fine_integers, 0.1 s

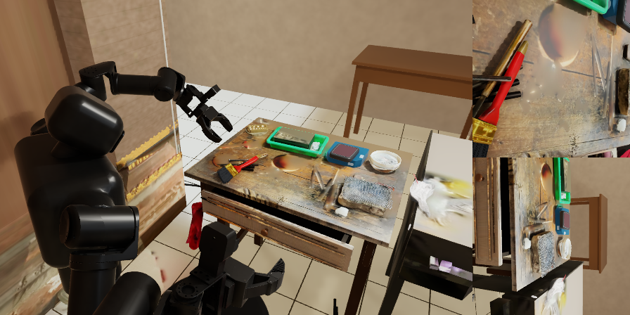R 261 -447 235, 90 35 -26, 37 -93 2, 94. L 589 179 113, 39 -65 -65, -85 -53 1, 94. Camera -58 -822 765, 48 70 -53, 82 -57 0
26124,-44663,23472,-22962,-4496,-17597,9440,58852,17852,11261,22147,-12272,10091,9440

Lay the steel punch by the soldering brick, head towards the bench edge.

26124,-44663,23472,-22962,-4496,-17597,9440,58982,18427,8918,21463,-12316,10685,9440
